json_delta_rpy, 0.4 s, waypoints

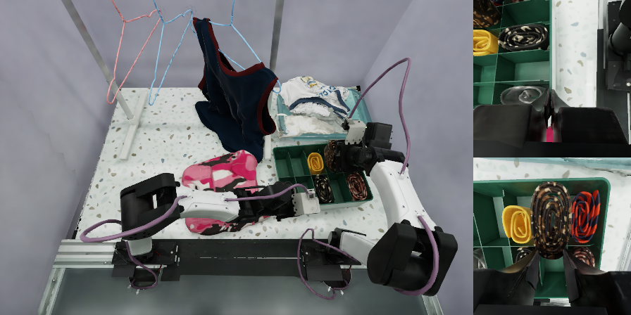R 276 -344 122, 57 6 -82, 9 -100 0, 36. L 132 -185 91, 17 -85 -50, -98 -10 -17, 3. Camera -107 12 854, 48 0 -87, 0 -100 0

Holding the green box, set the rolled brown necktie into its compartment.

{"right": {"position": {"x": 0.9, "y": 1.0, "z": -14.3}, "rotation": {"roll": -0.2, "pitch": 3.7, "yaw": 0.0}, "grip": 0.36}, "left": {"position": {"x": -0.1, "y": 0.3, "z": -0.2}, "rotation": {"roll": -0.1, "pitch": -0.1, "yaw": 0.0}, "grip": 0.00}}
